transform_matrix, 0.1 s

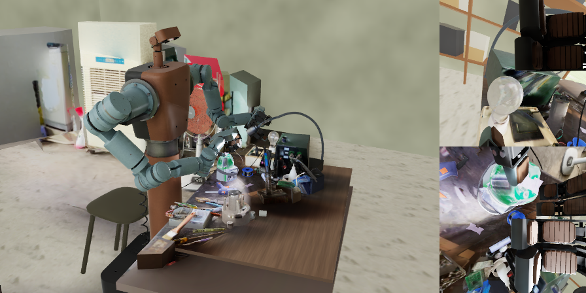R 245 160 121, 22 12 -97, -32 -93 -19, 31, tips -70 -77 103, -79 -122 115, -54 -127 111, -14 -82 62, 5 -92 53. L 366 419 144, 80 2 -60, 32 -86 40, 147, tips -81 47 121, -118 210 87, -92 222 82, -12 82 61, 8 92 53. Camera 862 -1613 842, -32 88 -34, 94 34 0
right matrix: 0.922 -0.316 0.224 0.245 -0.348 -0.929 0.121 0.160 0.170 -0.190 -0.967 0.121; gripper: 0.031; thumb: -0.070 -0.077 0.103; index: -0.079 -0.122 0.115; middle: -0.054 -0.127 0.111; ring: -0.014 -0.082 0.062; little: 0.005 -0.092 0.053
left matrix: 0.509 0.324 0.798 0.366 0.514 -0.858 0.021 0.419 0.691 0.399 -0.603 0.144; gripper: 0.147; thumb: -0.081 0.047 0.121; index: -0.118 0.210 0.087; middle: -0.092 0.222 0.082; ring: -0.012 0.082 0.061; little: 0.008 0.092 0.053

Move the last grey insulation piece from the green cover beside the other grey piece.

right matrix: 0.931 -0.283 0.230 0.246 -0.322 -0.934 0.152 0.164 0.172 -0.216 -0.961 0.121; gripper: 0.021; thumb: -0.069 -0.080 0.101; index: -0.075 -0.114 0.112; middle: -0.050 -0.117 0.107
left matrix: 0.508 0.324 0.798 0.366 0.515 -0.857 0.020 0.421 0.690 0.401 -0.602 0.145
